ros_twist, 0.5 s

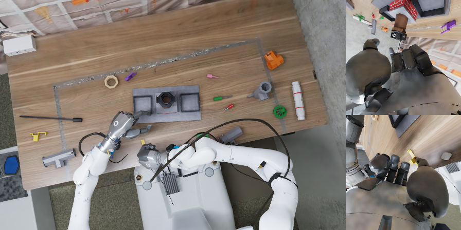R 364 111 76, 57 3 -82, 2 -100 -2, 29, tips -48 -140 239, -47 -179 238, -11 -127 172, 11 -127 167, 23 -134 139. L 483 81 177, 9 -78 -61, 94 -13 30, 34, tips -73 142 220, -73 187 222, -32 148 127, -13 151 125, 2 166 111. Camera 290 20 1384, 16 -3 -99, -21 -98 0

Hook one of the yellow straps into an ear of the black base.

right_twist: {linear: {x: -0.008, y: 0.032, z: -0.004}, angular: {x: -0.03, y: -0.01, z: 0.05}}
right_gripper: {position: 0.031}
right_thumb: {thumb_x: 0.000, thumb_y: 0.000, thumb_z: 0.000}
right_index: {index_x: 0.000, index_y: 0.000, index_z: 0.000}
right_middle: {middle_x: 0.000, middle_y: 0.000, middle_z: 0.000}
right_ring: {ring_x: 0.000, ring_y: 0.000, ring_z: 0.000}
right_little: {little_x: 0.000, little_y: 0.000, little_z: 0.000}
left_twist: {linear: {x: 0.000, y: 0.000, z: 0.000}, angular: {x: 0.00, y: 0.00, z: 0.00}}
left_gripper: {position: 0.036}
left_thumb: {thumb_x: 0.000, thumb_y: 0.000, thumb_z: 0.000}
left_index: {index_x: 0.000, index_y: 0.000, index_z: 0.000}
left_middle: {middle_x: 0.000, middle_y: 0.000, middle_z: 0.000}
left_ring: {ring_x: 0.000, ring_y: 0.000, ring_z: 0.000}
left_little: {little_x: 0.000, little_y: 0.000, little_z: 0.000}
